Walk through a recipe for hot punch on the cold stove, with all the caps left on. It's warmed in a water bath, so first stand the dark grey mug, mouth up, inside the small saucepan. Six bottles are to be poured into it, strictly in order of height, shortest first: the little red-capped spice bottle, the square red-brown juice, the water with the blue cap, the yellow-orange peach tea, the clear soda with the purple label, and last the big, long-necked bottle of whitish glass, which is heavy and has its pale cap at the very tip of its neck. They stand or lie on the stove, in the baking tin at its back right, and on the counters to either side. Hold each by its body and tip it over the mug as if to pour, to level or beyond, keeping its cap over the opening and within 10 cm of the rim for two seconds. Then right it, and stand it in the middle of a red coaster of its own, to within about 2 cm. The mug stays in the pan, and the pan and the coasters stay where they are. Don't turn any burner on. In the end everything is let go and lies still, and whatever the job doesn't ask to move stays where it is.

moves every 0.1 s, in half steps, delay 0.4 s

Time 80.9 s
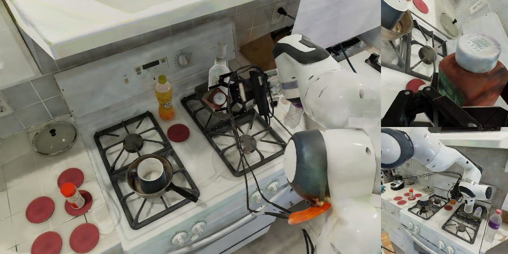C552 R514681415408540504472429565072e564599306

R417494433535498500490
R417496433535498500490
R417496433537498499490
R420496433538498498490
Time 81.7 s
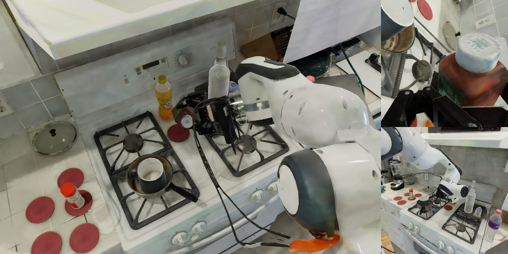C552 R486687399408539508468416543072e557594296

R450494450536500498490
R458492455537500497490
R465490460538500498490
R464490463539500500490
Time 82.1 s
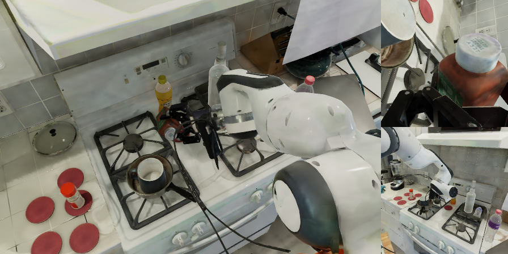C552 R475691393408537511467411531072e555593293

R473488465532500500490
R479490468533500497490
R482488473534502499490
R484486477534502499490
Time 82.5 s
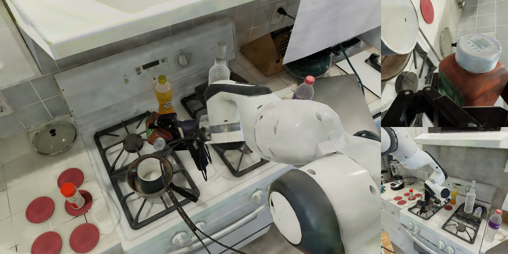C552 R467693388408536515467407518072e553593292

R486488476531502498490
R487488478530502496490
R492486479524502498490
R493486481529502497490
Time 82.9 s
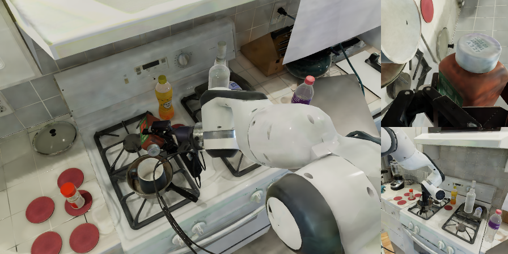C552 R463695385407533519468406507072e551593291

R493488481534502499490
R494490482534502499490
R497490483531502498490
R498488485525500499490
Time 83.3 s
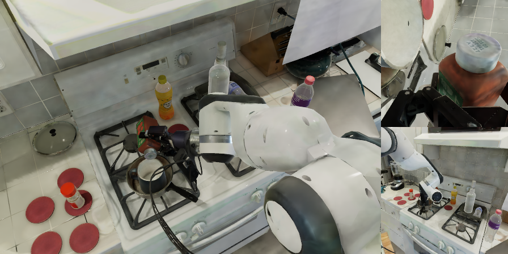C552 R460696384407531522468405497072e551593291

R499486487520500498490
R498482489515500498490
R498482489513500499490
R498482489512500500490
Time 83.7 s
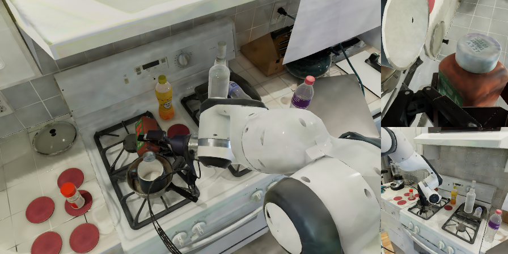C552 R460697383408528526468406488072e550593291

R497482488512500500490
R497482488509500499490
R500484488507500500490
R504486491
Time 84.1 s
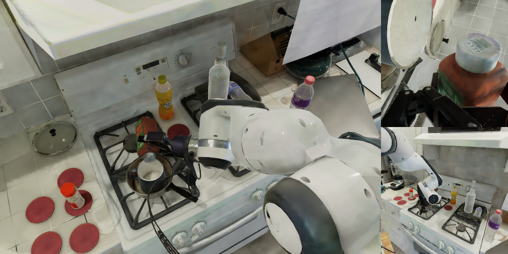C552 R460697383408528527467407485072e550593290

R504490495
R503494498
hold
hold
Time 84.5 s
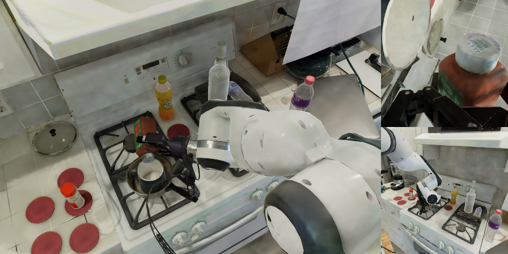C552 R459696382408527528467407482072e550592289

R499504503
R499504503
R499504503
R499504503
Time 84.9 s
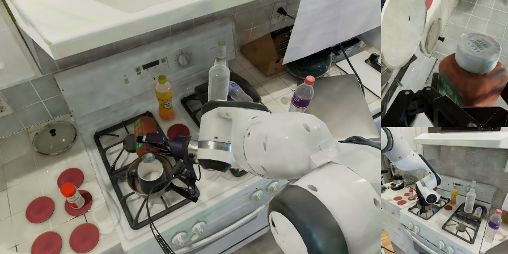C552 R460694381408526528467407481072e551592288

R499504503
R499504503
R499504503
R499504503
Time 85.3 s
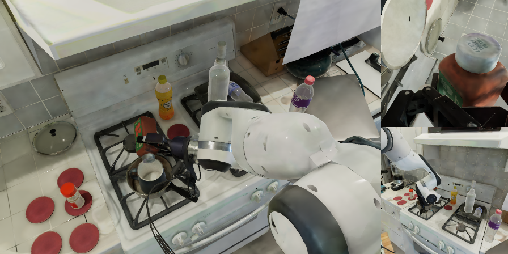C552 R460694381408526528467407481072e551592288

R499504503
R499502503
hold
hold
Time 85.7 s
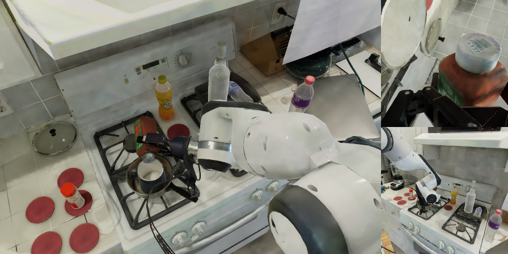C552 R460694381408526528467407481072e551592288

R500500504
R500498504
R500498504
R500498504
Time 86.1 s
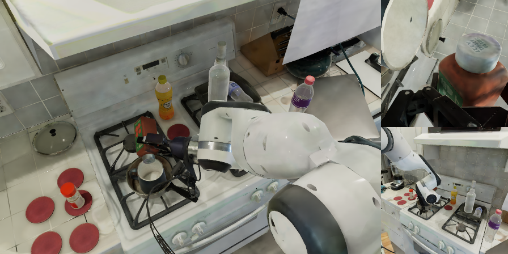C552 R460695381408527528467407481072e551592288

hold
hold
hold
hold
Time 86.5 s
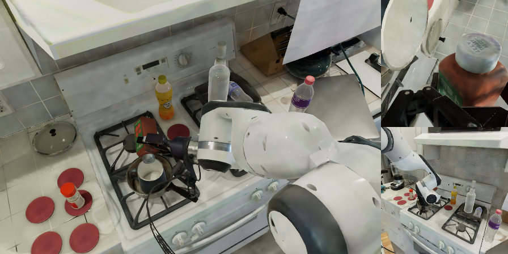C552 R460695381408527528467407481072e551592288

hold
hold
hold
R499494498490500499490
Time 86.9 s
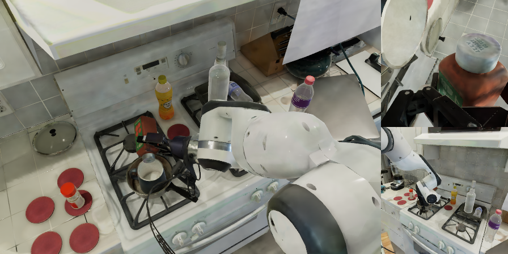C552 R460695382408527529467407481072e551592288

R498488497483500498490
R495478491468500498490
R494470485459500494490
R489464474451500492490
R482460462447502492490
R473462446444502491490
R466468434444502491490
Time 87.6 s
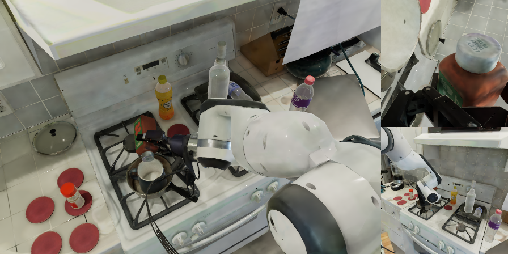C552 R459694382408528526469406490072e551592288

R456478421444502491490
R452486414446502490490
R448496410449502493490
R448502407454504492490
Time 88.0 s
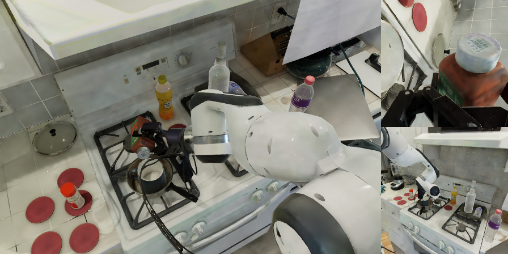C552 R456689379408535518467407515072e551591284

R450508406459504494490
R451512404461502493490
R454512404464502493490
R453512407466504494490
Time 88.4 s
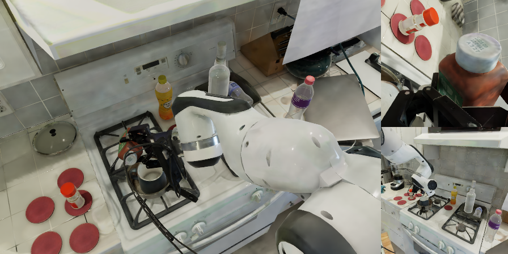C552 R447687367408539507467416542072e551590281

R452512410469506495490
R450514414470506497490
R448516415470508497490
R444520417470508497490
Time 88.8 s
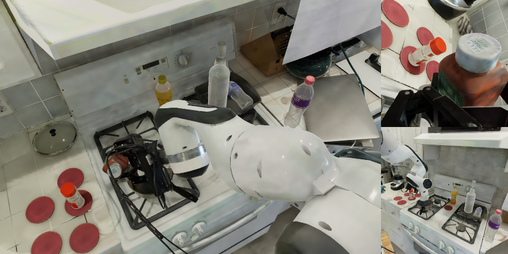C552 R439689356409541499466424556072e549590279

R444522419470508497490
R439526422470508497490
R436528426470510497490
R432528431471510498490
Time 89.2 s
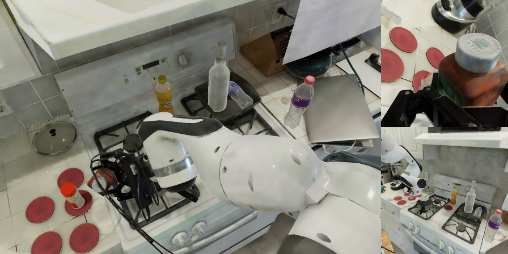C552 R431690343409540494466433567072e547590278

R424528438468512498490
R420528442468512498490
R416530447468512498490
R413534454467510496490
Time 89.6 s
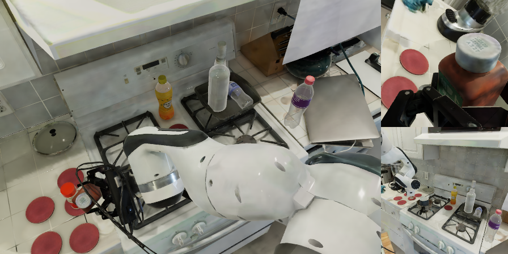C552 R422693332408539491468444576072e544591278

R409536458465510492490
R407538464463510492490
R401540470463512492490
R399542473462512490490
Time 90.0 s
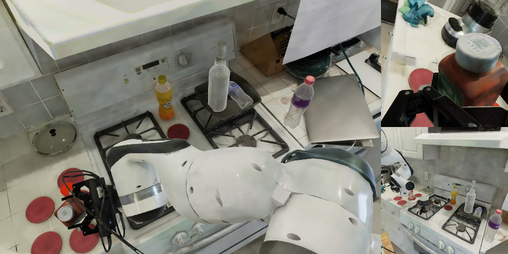C552 R411697323408537489472455585072e539593282

R399546478461510488490
R404548482461508488490
R426540488471506489490
R439542491475504489490
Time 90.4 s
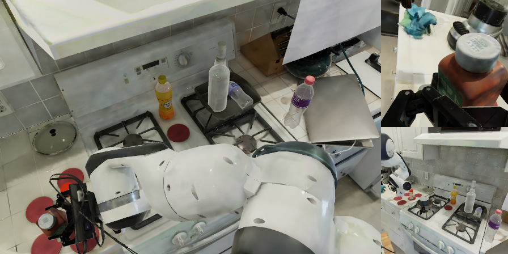C552 R399701317408537486474471592072e531598287

R449542493480504489490
R457538490482502489490
R463532489486502492490
R474530487490500492490
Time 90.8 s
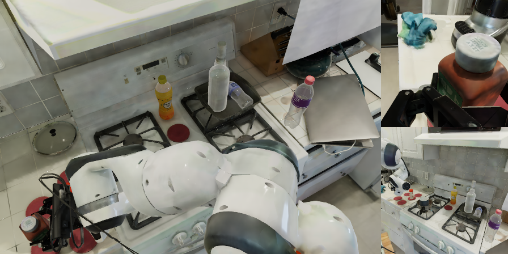C552 R387706315409537483477488597072e523605294

R484528488494500494490
R490528487496498493490
R495526487497498495490
R495526487499498494490
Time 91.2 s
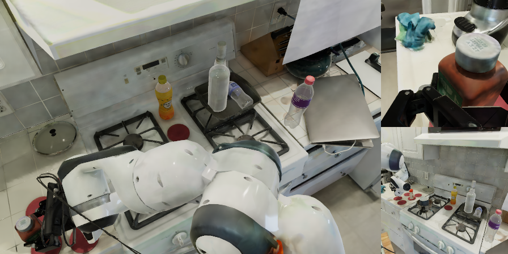C552 R382711316409537481479497598072e519610297

R496524486
R496520486
R496516486
R496512486
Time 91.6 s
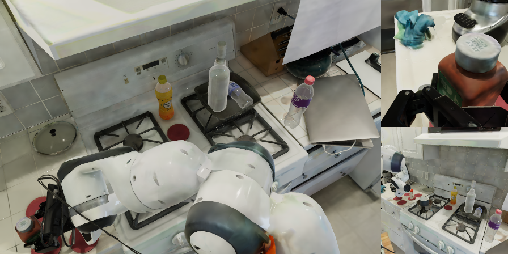C552 R381714316409537481479499598072e517612299

R496508486
R496506486
R497506488
R497506488
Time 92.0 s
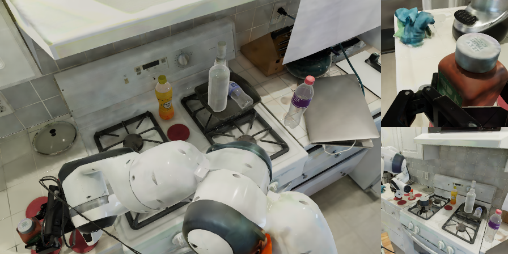C552 R381716316409538481479500598072e516613300

R499506491
R501504497
hold
R502500503
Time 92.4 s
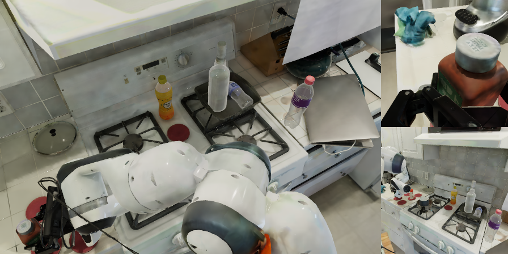C552 R380717314410539480479500598072e516613299

R500500504
hold
hold
hold
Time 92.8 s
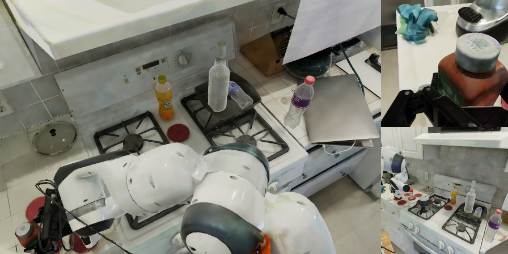C552 R380717314410540480478499598072e516613299

hold
hold
R499506498
R497514499
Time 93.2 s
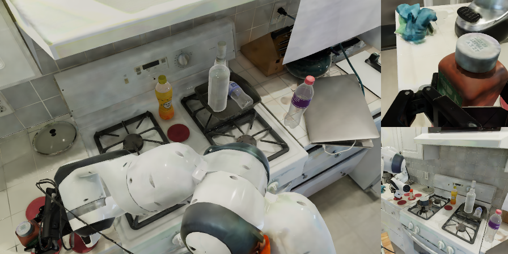C552 R380717314410540480478499598072e515614299

R497518499
R496518500
R496514500
R496510500
R495504499
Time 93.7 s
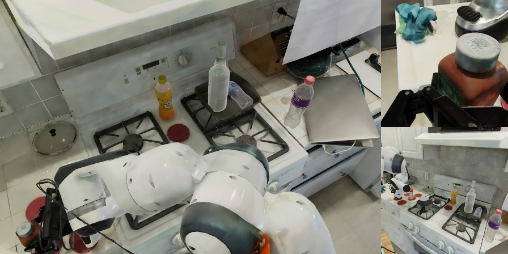C552 R380718314410540480478500598072e515614299

hold
hold
hold
R500500500504500502515
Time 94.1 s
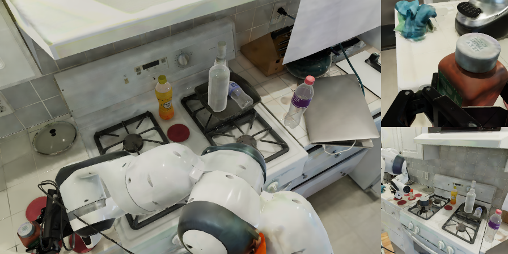C552 R380720314411540480479501598072e514615300

R500500500504500502515
R500500500502500503515
R500500500501500502509
R504504500
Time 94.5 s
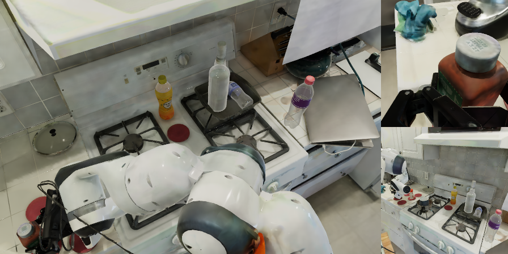C552 R380720314411540480479501598072e514615300

R506508499
R506508499
R505508497
R505506497
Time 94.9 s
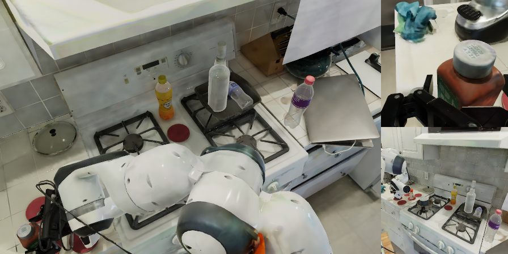C552 R379720314410539480478499598086e514615300

R505504497
R503502498
R517492502
R531484505
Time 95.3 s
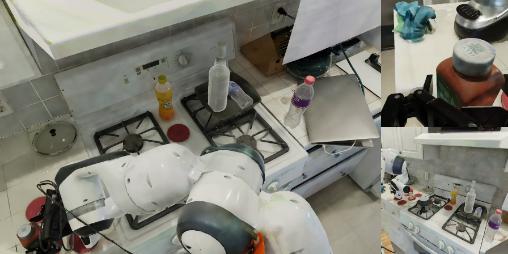C552 R379720314410539480478500598086e514616300

R558472512500500500480
R580458518501500502480
R590450519503500501483
R600448520508498498492
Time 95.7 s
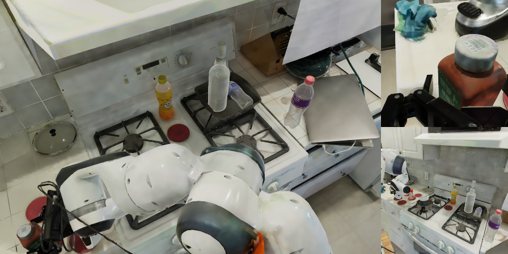C552 R380721314410540480478500598086e514615300

R605448517511496496500
R609450515516494495500
R612456518519492493500
R613460520523490491500
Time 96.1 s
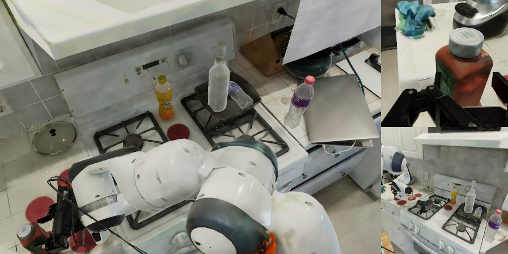C552 R388718317410539481479500598066e519611299

R613464522523488491500
R610468526524488490500
R609472529525488488500
R608474530525488488500
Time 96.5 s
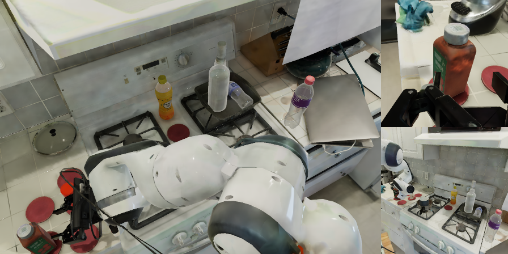C552 R403713322411542483478492597066e528602294

R606476531525486488500
R604478532525484488500
R604480535525484488500
R602482536527484487500
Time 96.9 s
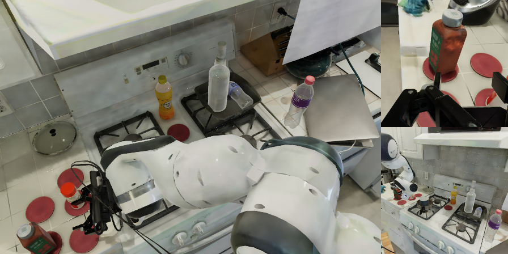C552 R417710328414548485474482595066e536596289

R601484538527484487500
R599484539527484487500
R598486540527484487500
R597486543527482487500
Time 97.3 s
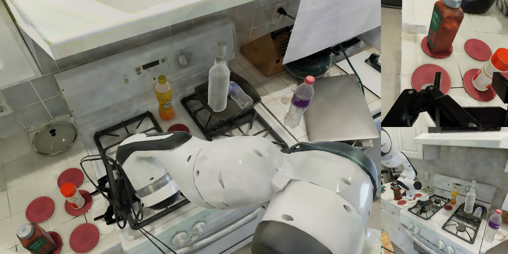C552 R428709334417554486468474591066e541593284

R595488544526482485500
R594488547526480485500
R594490550526480485500
R592490551526480485500
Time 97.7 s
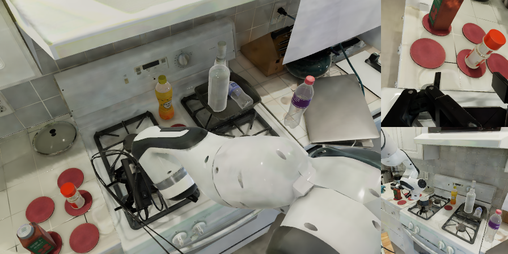C552 R442708341421560488461465585066e546591281

R590492552526480485500
R590492554526480485500
R590492554524480486500
R589492557524478486500
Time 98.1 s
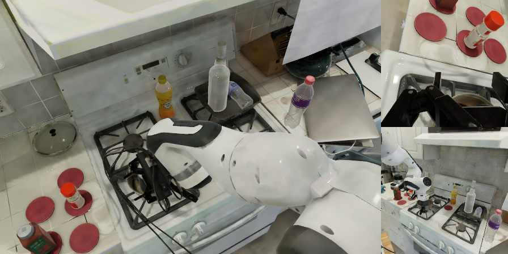C552 R454707349426566489452458577066e550589279

R586490561524478486500
R583490563524478486500
R579488568524478486500
R578490570524478486500
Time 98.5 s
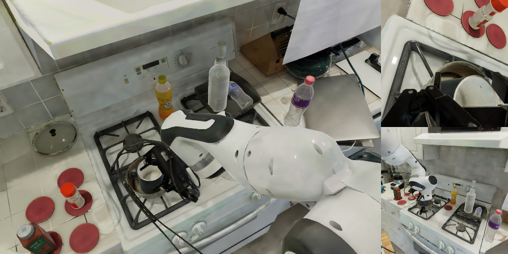C552 R467708357431572491443453567066e552589278

R576490574522478487500
R576494578522478487500
R573496582520478486500
R573502585520478486500
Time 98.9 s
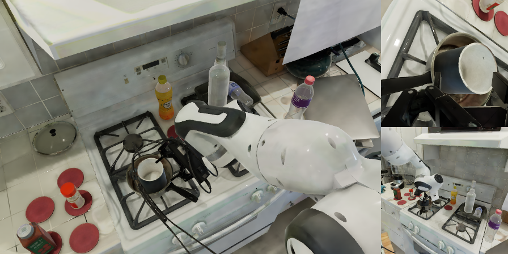C552 R479708365436577492434451557066e554589279

R570504589520476486500
R570506591520476486500
R570506591520476486500
R569506594518478487500
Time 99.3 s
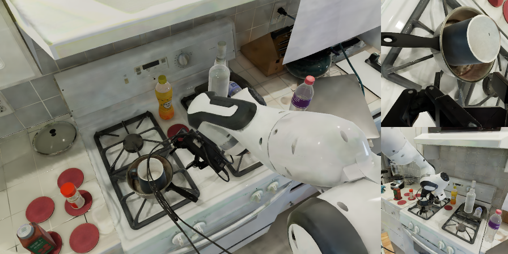C552 R491706373441580495427449545066e556589281

R568504597518478487500
R566504598518478487500
R566506598518476487500
R565506599518476487500
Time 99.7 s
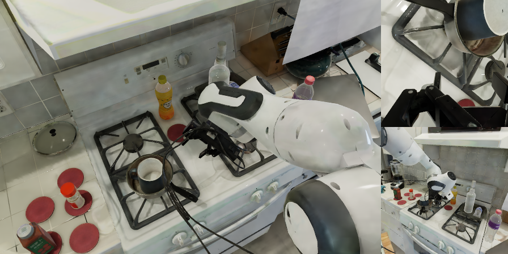C552 R501707384445583497421449534066e557590286

R566506601518476487500
R564506602516478488500
R565508603516478488500
R563508604516478488500
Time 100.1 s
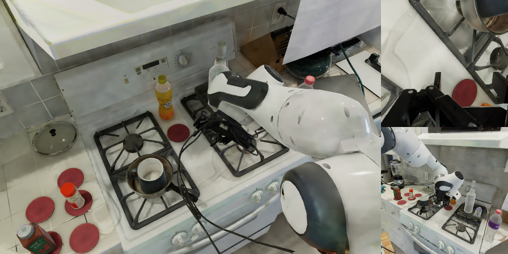C552 R510707395449586499416450522066e557593292

R563508604516478488500
R564508606516476488500
R562508607516476488500
R562508607516478488500
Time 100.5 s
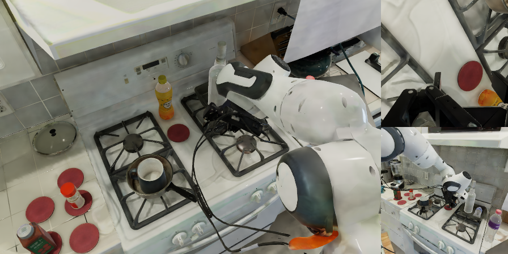C552 R519708406452588501413452511066e558596299

R562510607516478488500
R562510607516478488500
R563510609515478486500
R563510609515476486500
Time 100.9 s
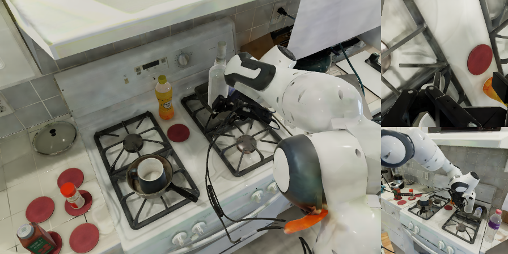C552 R528709418455589503411455499066e559600307

R562510610515476486500
R563512612516476488500
R563512612518476487500
R563514612517478485500
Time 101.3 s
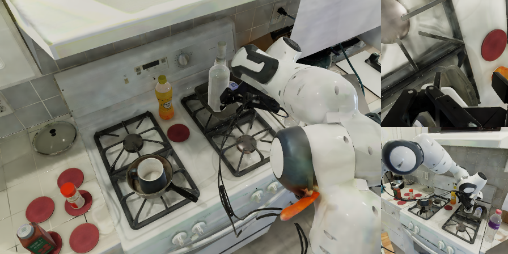C552 R536710430458591505410459488066e561606315

R559514609517478485500
R553514603515478486500
R547514593514480487500
R543512581512482488500
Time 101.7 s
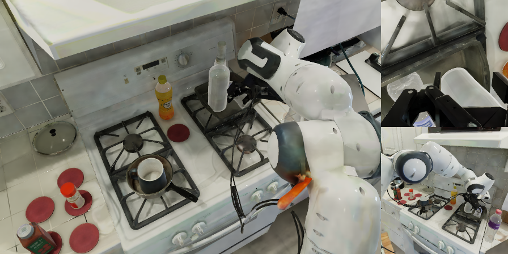C552 R544711442461592507410464475066e563614323

R539510570510486489500
R534508561510488489500
R530508552510488489500
R527506547508490490500
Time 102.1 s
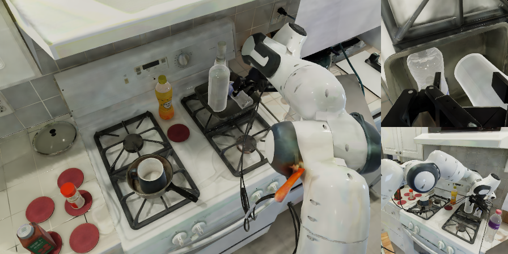C552 R550713453464593509412469465066e565623330

R527506542508490490500
R524504537507492492500
R525508534508492490500
R524510533508490490500
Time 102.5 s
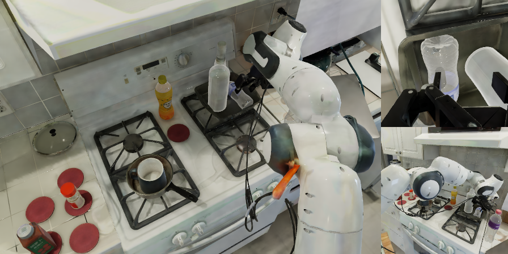C552 R553715459466594510413473458066e566631334

R522508529508492490500
R520506526507494492500
R518502522506496494500
R518500519506498494500
